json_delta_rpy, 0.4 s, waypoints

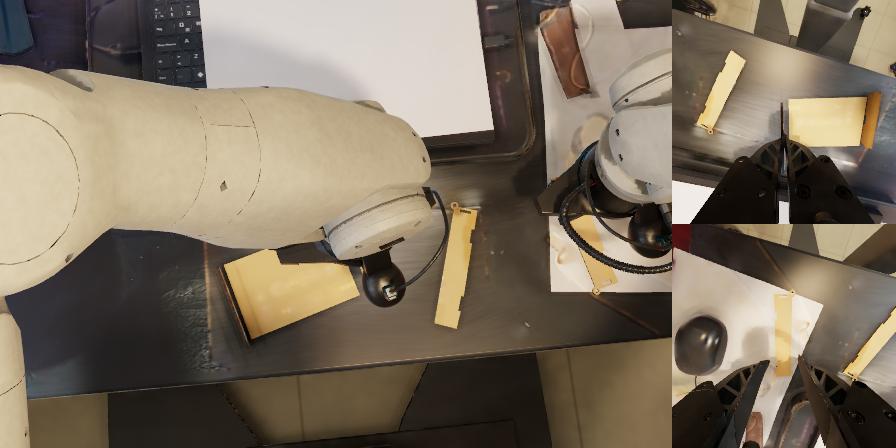R 320 -292 45, 0 -1 -100, -23 97 -1, 42. L 300 -50 54, -1 0 -100, -27 96 0, 2. Camera 145 -15 951, 20 -2 -98, -10 -99 0

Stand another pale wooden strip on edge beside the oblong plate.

{"right": {"position": {"x": -1.0, "y": -0.1, "z": -26.3}, "rotation": {"roll": 0.1, "pitch": -0.1, "yaw": -0.1}, "grip": 0.52}, "left": {"position": {"x": 0.2, "y": 0.9, "z": -25.8}, "rotation": {"roll": 0.0, "pitch": -0.5, "yaw": 0.0}, "grip": 0.00}}
